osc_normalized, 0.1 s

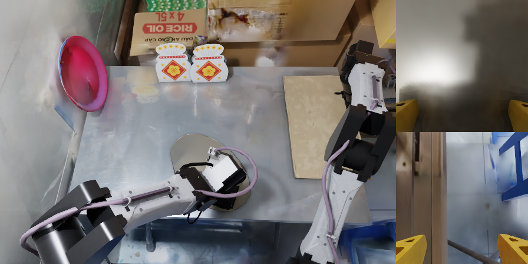R 477 -489 15, -2 -49 -87, -100 2 1, 61. L 233 -36 19, 35 -13 -93, -34 -94 0, 78. Camera -12 -27 825, 46 4 -89, 1 -100 -4

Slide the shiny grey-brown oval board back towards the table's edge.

[0.000, 0.000, 0.000, 0.000, 0.000, 0.000, -0.30, -0.010, -0.004, -0.004, -0.002, 0.002, 0.023, -0.67]
